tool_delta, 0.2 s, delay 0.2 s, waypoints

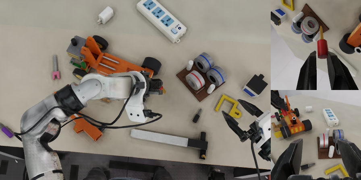R 243 775 211, -60 20 78, 79 0 61, 48. L 55 787 281, 58 75 32, -81 52 26, 13. Camera 935, 0 95 32, 100 0 0

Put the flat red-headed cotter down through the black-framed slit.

R500500500500500500500 L492519509474501522487
